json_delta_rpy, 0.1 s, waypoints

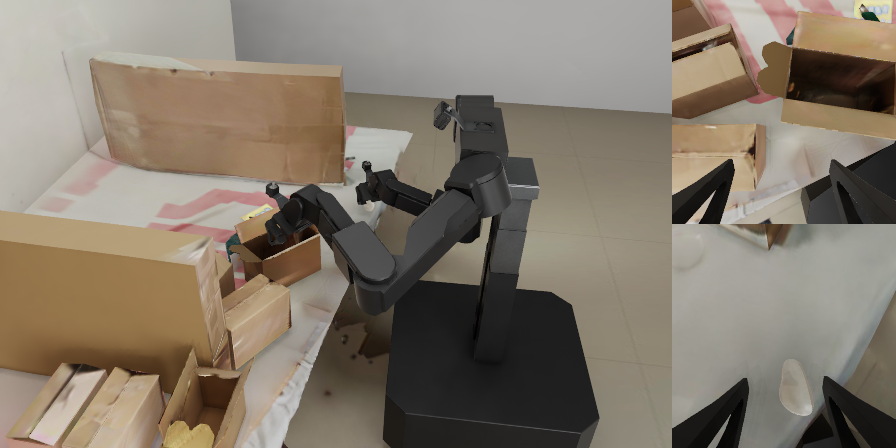R 318 -373 37, 34 -49 -80, -84 -54 -3, 61. L 483 194 269, 45 -29 -85, -54 -84 0, 78. Camera 144 1502 1220, 12 -82 -56, -99 -15 0

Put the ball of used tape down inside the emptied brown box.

{"right": {"position": {"x": -4.9, "y": -2.5, "z": -15.7}, "rotation": {"roll": 0.0, "pitch": 1.3, "yaw": -0.3}, "grip": 0.56}, "left": {"position": {"x": 0.0, "y": -0.1, "z": 0.1}, "rotation": {"roll": 0.1, "pitch": 0.1, "yaw": 0.2}, "grip": 0.80}}
